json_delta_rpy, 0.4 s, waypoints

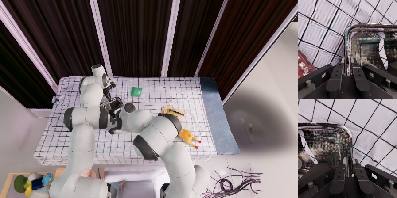R 480 125 30, 15 25 -96, -83 -49 -26, 10. L 691 245 30, -22 -13 -97, -84 -48 26, 10. Camera -90 -43 1237, 55 -3 -84, -1 -100 3

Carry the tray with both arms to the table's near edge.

{"right": {"position": {"x": -0.5, "y": -1.3, "z": 1.8}, "rotation": {"roll": 0.0, "pitch": 0.0, "yaw": -0.4}, "grip": 0.00}, "left": {"position": {"x": -2.1, "y": 0.7, "z": 0.1}, "rotation": {"roll": 0.3, "pitch": 0.3, "yaw": -0.4}, "grip": 0.00}}
